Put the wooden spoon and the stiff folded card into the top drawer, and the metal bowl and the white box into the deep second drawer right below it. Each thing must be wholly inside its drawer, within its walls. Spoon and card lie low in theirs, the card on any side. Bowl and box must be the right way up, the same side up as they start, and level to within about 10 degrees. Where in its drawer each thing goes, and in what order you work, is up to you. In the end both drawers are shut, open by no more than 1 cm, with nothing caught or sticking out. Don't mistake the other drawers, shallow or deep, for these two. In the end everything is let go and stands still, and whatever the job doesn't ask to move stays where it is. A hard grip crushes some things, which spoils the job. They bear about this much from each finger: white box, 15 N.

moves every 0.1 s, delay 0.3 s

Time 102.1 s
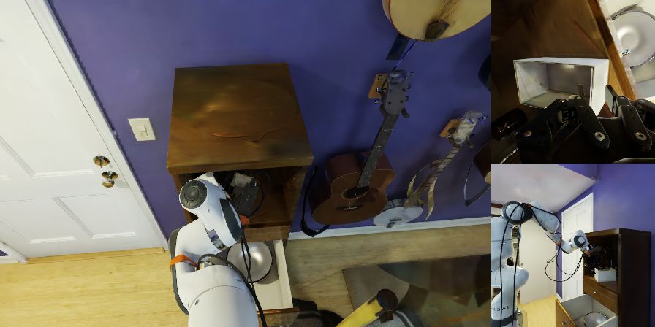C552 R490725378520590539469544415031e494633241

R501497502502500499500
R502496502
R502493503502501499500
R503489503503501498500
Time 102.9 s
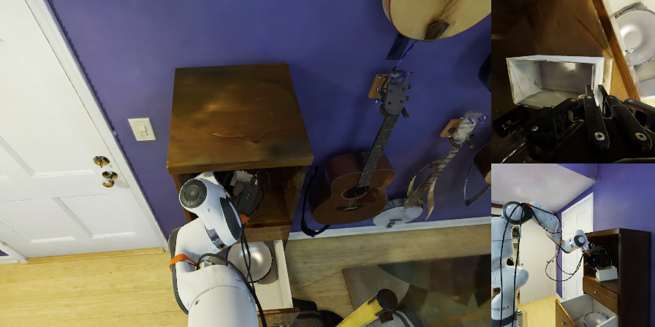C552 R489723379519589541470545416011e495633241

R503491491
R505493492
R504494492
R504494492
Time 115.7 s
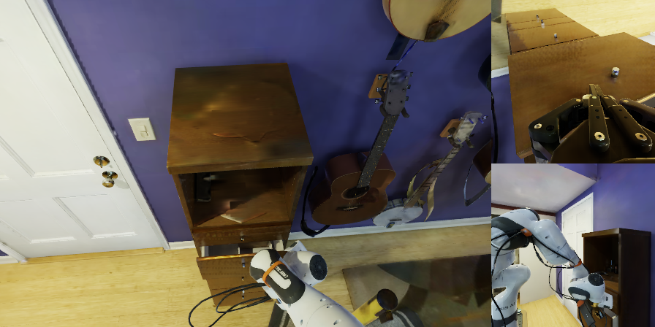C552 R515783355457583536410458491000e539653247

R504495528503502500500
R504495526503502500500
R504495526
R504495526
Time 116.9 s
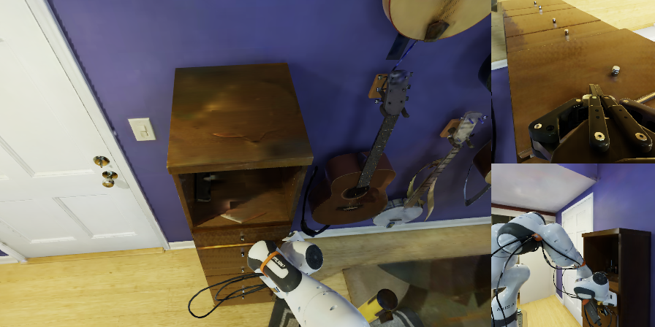C552 R514783365458582539410458492000e540657253

R502498506
R501499503
R500498503
R500498503
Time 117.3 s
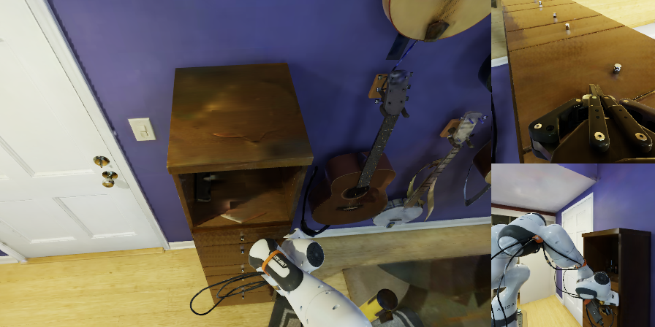C552 R515783368458582540410458492000e541658253

R500498503
R500498503
R500498503
R500498503
R500498503
R500498503
R500498503
R501488487500500500540
R503478470500500500540
R505469454500500500540
R506465437499500500540
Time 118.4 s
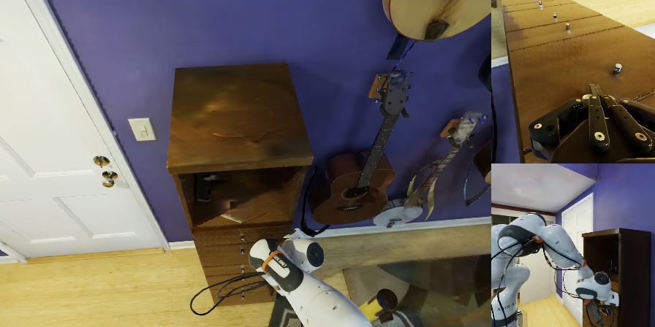C552 R515783368458582540410458492001e541658252

R504469423497498499540
R500474415495497498540
R496489430494497497540
R493504446494497497537
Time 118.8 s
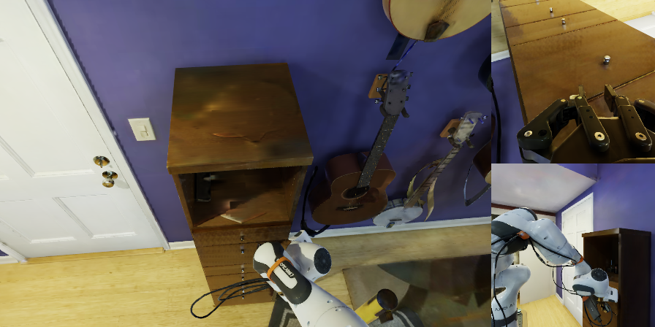C552 R518772363457578545411456493036e541654242

R489514462493496497528
R486516471494496498519
R488515475494496499509
R490515475495497499500
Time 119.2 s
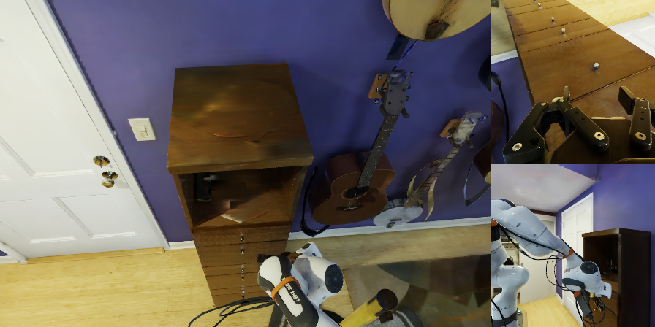C552 R521763351459579546410457493073e537648226

R494513478495497498500
R498509484497498498500
R500504491
R501501497
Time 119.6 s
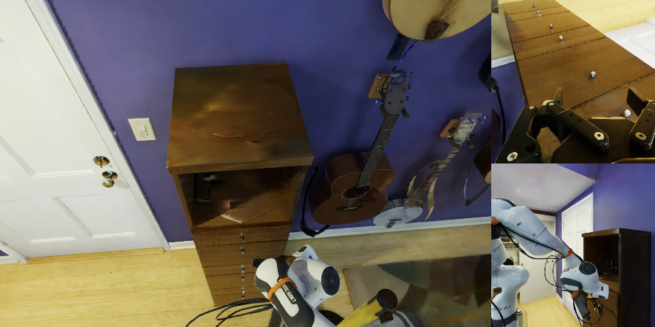C552 R518766347457580543410456492087e535647226

hold
R500498503
R499498503
R499498503
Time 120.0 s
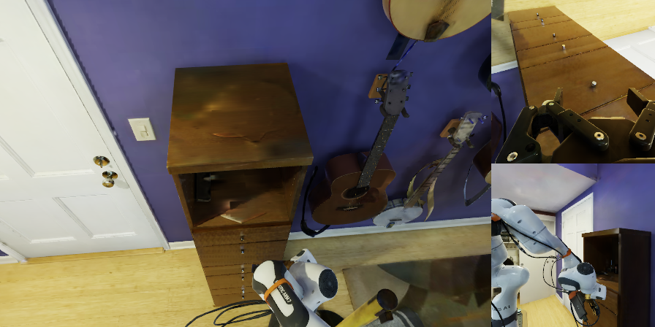C552 R518768343459582540409458492087e532645226

R499498503
R499498503
R499498503
R499498503
R499498503
R499498503
R499499502
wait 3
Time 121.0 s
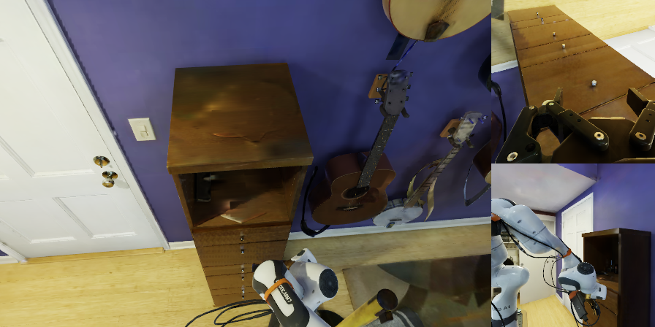C552 R518767344459582540410458492087e532645226

hold
hold
hold
hold
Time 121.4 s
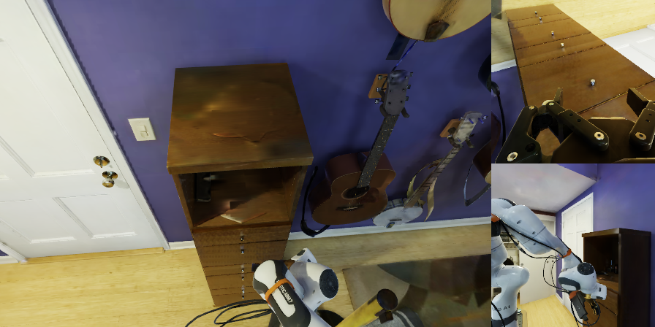C552 R518767344458581541410457492087e533645226

hold
hold
hold
hold
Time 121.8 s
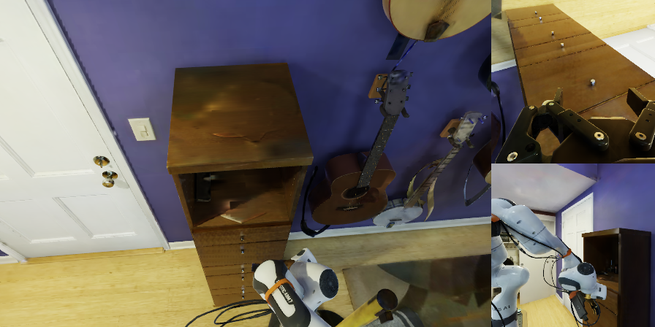C552 R517767344458581541410457492087e533645226

done
